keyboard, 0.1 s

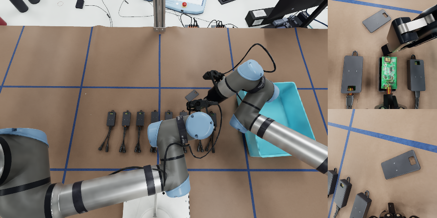R 170 780 286, -47 86 -17, 81 51 30, 0. L 167 760 185, 21 96 20, 98 -21 -3, 12. Camera 796, 1 94 34, 100 -1 0

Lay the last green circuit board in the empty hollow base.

R> x1 L> f1 x12
